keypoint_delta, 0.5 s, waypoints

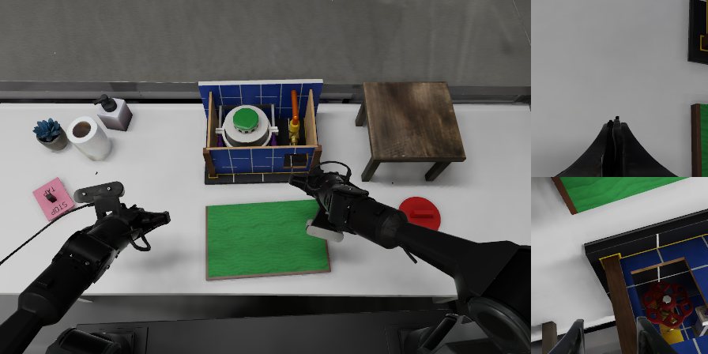R 121 737 330, -4 80 59, -96 -19 18, 28. L -254 714 246, 2 82 58, 98 -12 14, 0. Camera 849, 0 91 42, 100 0 0

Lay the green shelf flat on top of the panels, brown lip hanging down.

R511510487462509481520514480 L540547493541498490541502496
